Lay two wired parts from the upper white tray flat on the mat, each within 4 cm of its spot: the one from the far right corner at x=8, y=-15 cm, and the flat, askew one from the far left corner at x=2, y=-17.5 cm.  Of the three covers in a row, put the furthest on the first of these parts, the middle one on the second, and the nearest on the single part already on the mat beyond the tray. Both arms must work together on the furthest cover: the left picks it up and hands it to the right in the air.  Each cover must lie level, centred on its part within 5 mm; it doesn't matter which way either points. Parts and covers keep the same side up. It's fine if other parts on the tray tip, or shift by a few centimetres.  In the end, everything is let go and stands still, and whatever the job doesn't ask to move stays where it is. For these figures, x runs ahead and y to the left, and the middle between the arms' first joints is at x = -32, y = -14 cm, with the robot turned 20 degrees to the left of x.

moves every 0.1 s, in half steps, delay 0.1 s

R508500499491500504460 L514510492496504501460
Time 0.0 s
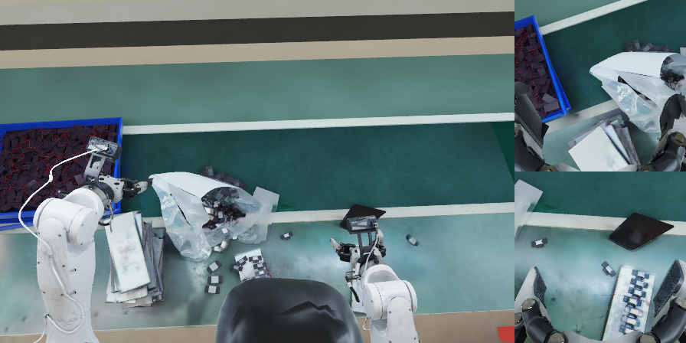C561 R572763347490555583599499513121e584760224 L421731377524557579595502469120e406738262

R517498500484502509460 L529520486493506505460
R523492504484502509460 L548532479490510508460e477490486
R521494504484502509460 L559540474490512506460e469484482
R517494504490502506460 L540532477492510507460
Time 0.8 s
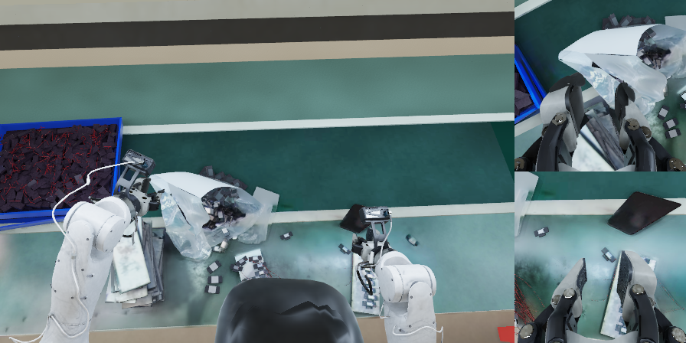C561 R577763347484570569599512511034e591758234 L439744368529569567590505456028e401735259

R512498502493502505500e538484513 L536524483494508507500
R513500499488502507500e552478516 L547530477490510508500e486482508
R518498501486502503500 L562538471488514507500e486478512
R510498503493500503500 L535522484494510507500
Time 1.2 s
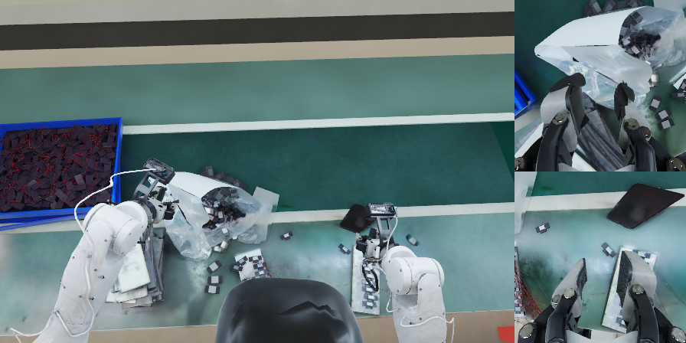C561 R580763348482575564598517508034e598755238 L448750364530574560586506450028e399733261

R510496503493500505500e540476510 L538524483493510505500
R513498499489500504500e555468513 L547532477490510508500e496484517
R520498503488502503500 L562540471488514507500e496482523
R511500500493500503500 L536522483494510507500
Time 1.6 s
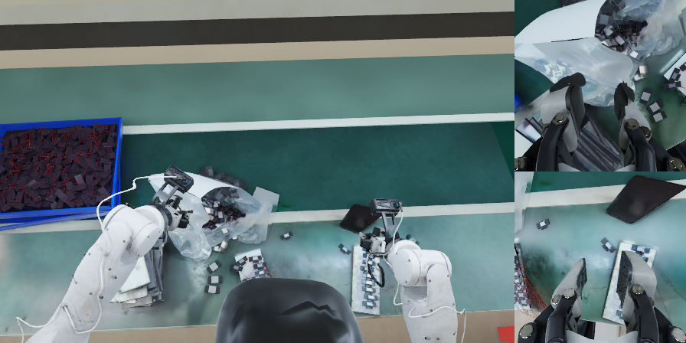C561 R582763348479578559598521507034e605751241 L457757359531579553582506443028e399731263

R509498501493500503500e536474509 L535524484493508505500
R513498499487502505500e546464514 L547532477490510506500
R520498503487502505500 L560542472488514507500e508486531
R512498502493500503500 L538524483493508505500e493472526
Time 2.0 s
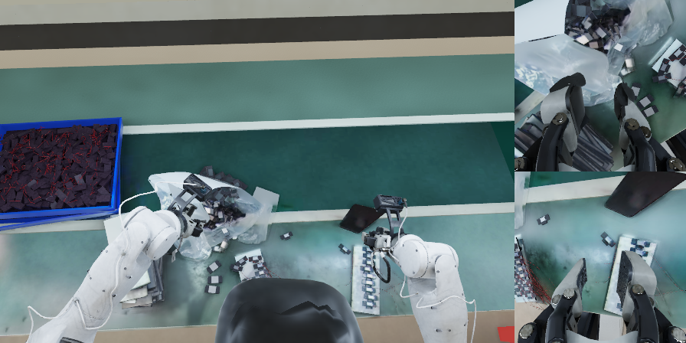C561 R584763348476581553597525505034e611746243 L467763354532583545577505437028e401730267

R509498501493500503500e532470509 L528528484493508509500
R511498500489500504500e541462511 L540536482490510508500
R522498502486502503500 L556546473488514507500
R513498501493502503500 L535530484493508505500e508484525
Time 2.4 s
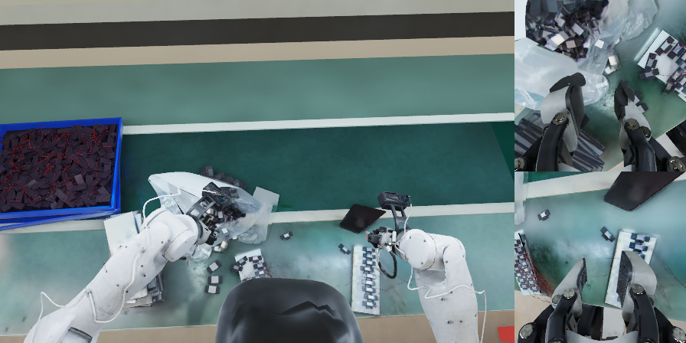C561 R586763348474584547596529503034e616741246 L474770351530588538573505431028e403728272

R510498503493502505500e526470507 L533532485491508506500e504478526
R511498500490502506500e532462511 L532542483491510510500
R522498500486502503500 L548552474488514509500
R511498500491500504500 L532534483491510506500
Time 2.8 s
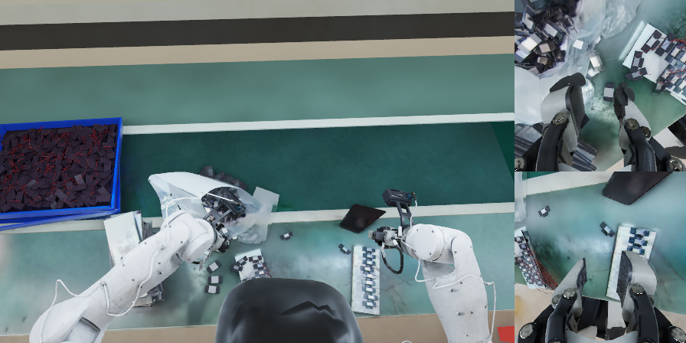C561 R588763348471586541595532499034e620735248 L482778346528591530567504426028e407726277

R512498502491502504500e521470509 L527536487491508506500e514486524
R513498499487502505500e526462511 L531548485490510508500e518484529
R520496503489502504500 L532554483490512508500
R512498502493500503500 L522532489495508504500
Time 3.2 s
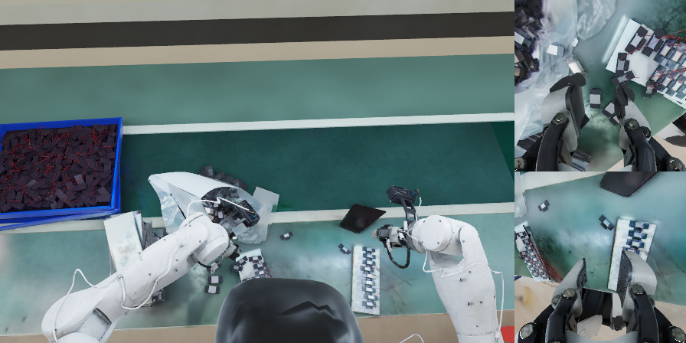C561 R590763348468588535593536496034e623731251 L488787343526594522562502421028e411726281

R509500501493500503500 L516528491495506504500
R508498499491500506500e519466510 L516530491495506504500e514486518
R509498501491502506500e523460508 L516530491495506504500e513482521
R518498501492502501500 L507522497496504506500
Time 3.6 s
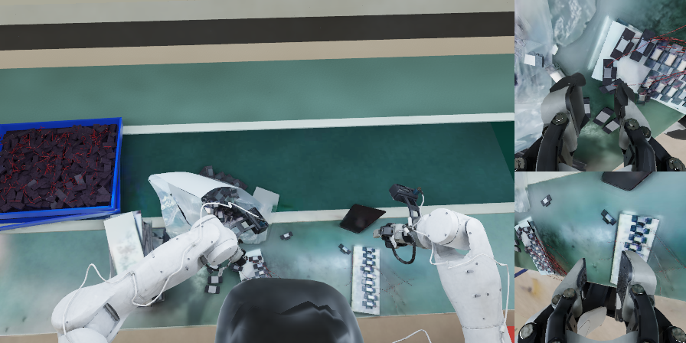C561 R592763347465589530592539494034e624727253 L491793341524595518559500419028e415726283

R509498501494500502500 L509516496
R506498500494500502500 L509514494496504501500
R504500500493500503500e512472508 L507514495e504488511
R505498502493502505500e516466509 L507514497498502501500e503484514
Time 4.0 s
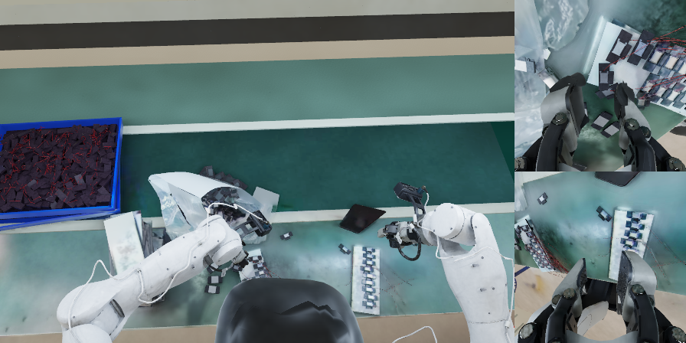C561 R592763347462589525591541492034e626724254 L493796340524596515557499418028e417725285

R516498502494502500500 L502512499499502503500
R511498500493502503500 L504512499499502503500
R506498500493500503500 L507510497
Re508480503 L504506499
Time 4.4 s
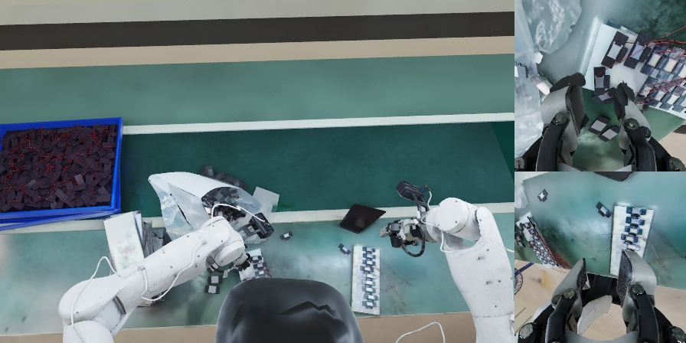C561 R595763347461590521590542489034e627720256 L494798340523596514556499417028e418723287

Re510480498 Le501490508
R507500501 Le501490508
L497500503
hold
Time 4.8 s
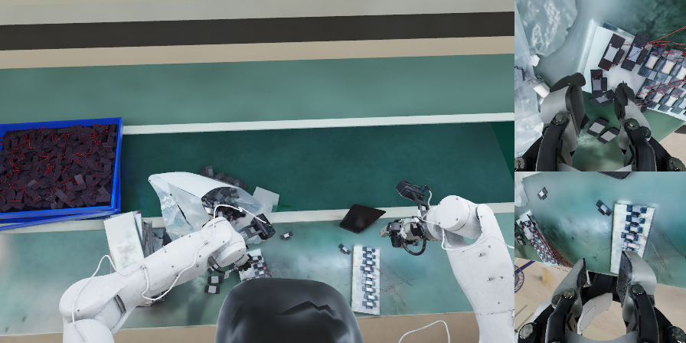C561 R595763347461590520590542489034e628718257 L494798339523596514556499417028e418723287

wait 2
L498512501
L498520501
L499522498
L501520497498500501500
